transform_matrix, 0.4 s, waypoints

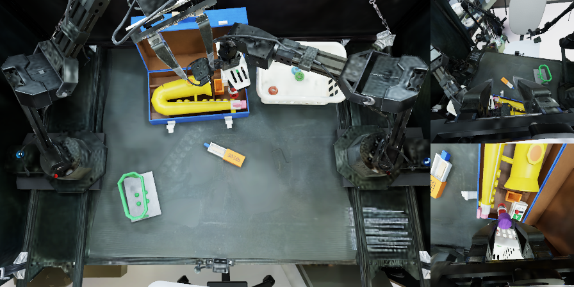R 230 -46 117, 1 1 -100, 94 34 1, 31. L 102 35 425, -73 -38 -57, -35 92 -16, 46. Camera -136 -5 860, 22 2 -98, -1 -100 -2
right matrix: -0.342 0.939 0.011 0.230 0.940 0.342 0.011 -0.046 0.007 0.014 -1.000 0.117; gripper: 0.031
left matrix: -0.587 -0.351 -0.730 0.102 -0.084 0.923 -0.376 0.035 0.806 -0.160 -0.571 0.425; gripper: 0.046

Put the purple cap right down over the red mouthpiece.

right matrix: -0.351 0.936 0.013 0.226 0.937 0.350 0.008 -0.048 0.003 0.015 -1.000 0.117; gripper: 0.000
left matrix: -0.587 -0.350 -0.730 0.102 -0.082 0.923 -0.376 0.035 0.806 -0.160 -0.570 0.426
